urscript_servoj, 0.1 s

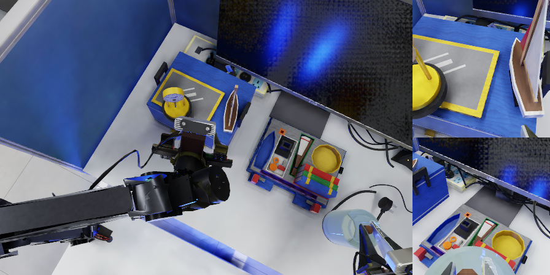R joints -21 50 59 -41 -51 -28, 277 -271 300, 77 51 -37, 55 -83 0, 15. L joints -53 86 75 -43 -54 -46, 332 105 233, 83 21 -51, 23 -97 -3, 71. Camera 176 10 828, 25 12 -96, 42 -91 0
servoj([-0.3733, 0.8687, 1.0258, -0.7233, -0.8876, -0.4941]) # right
rq_move(211) # right
servoj([-0.9189, 1.5038, 1.3146, -0.7472, -0.9450, -0.8108]) # left
rq_move(47) # left

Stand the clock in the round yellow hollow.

rq_move(255) # right
servoj([-0.8965, 1.4971, 1.3070, -0.7715, -1.0232, -0.8662]) # left
rq_move(43) # left
